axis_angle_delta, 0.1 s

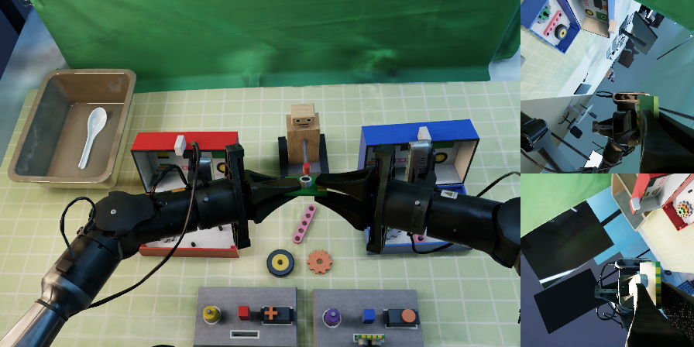R 265 -25 335, 35 91 -21, -53 1 -85, 21. L 270 26 327, 35 -91 -22, 54 0 84, 4. Camera -2 5 851, 49 10 -87, 5 -100 -8

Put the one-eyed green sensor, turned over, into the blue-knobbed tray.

right position: 0.4 0.1 -0.5; rotation: -0.79 0.56 0.26 0.7; gripper: 1.7
left rotation: -0.98 0.20 0.09 0.1; gripper: 0.0
